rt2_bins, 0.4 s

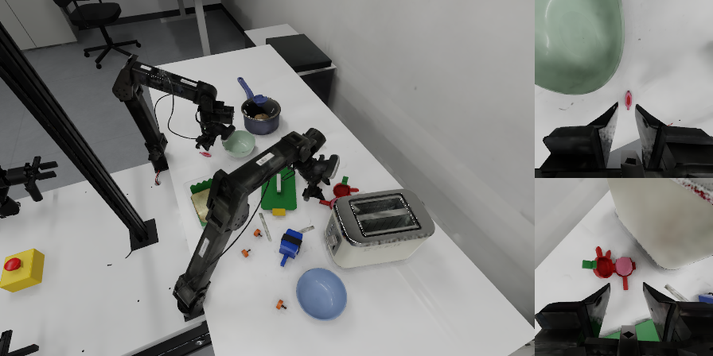R 495 -163 96, 48 -29 -83, -71 -68 -17, 52. L 206 231 55, -11 14 -98, -71 -70 -2, 29. Camera 123 -568 798, 24 58 -78, 92 -39 0

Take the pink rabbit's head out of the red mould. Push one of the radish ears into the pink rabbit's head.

0 138 127 118 110 130 132 101 128 128 128 128 128 128 167
